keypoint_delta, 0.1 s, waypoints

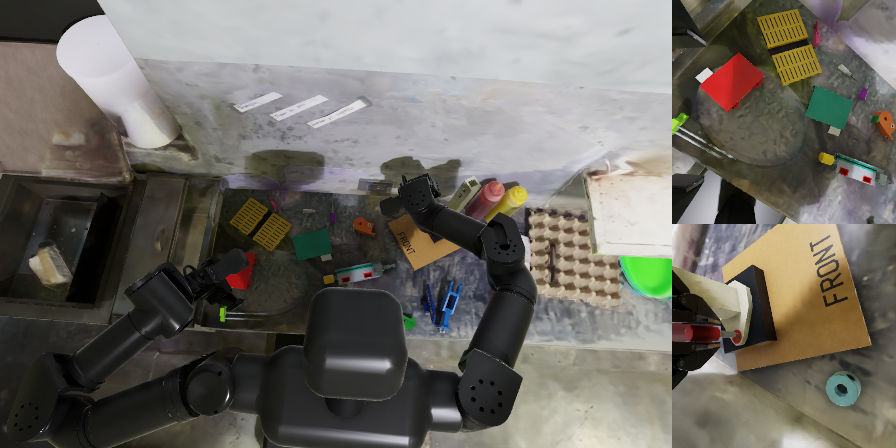R 333 1179 487, 45 89 8, -20 1 98, 15. L -265 1065 220, 26 93 26, 55 8 -83, 107. Camera 1284, 1 94 34, 100 -1 0

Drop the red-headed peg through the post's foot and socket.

R502502502504496517510496486 L499500499502499503500498502
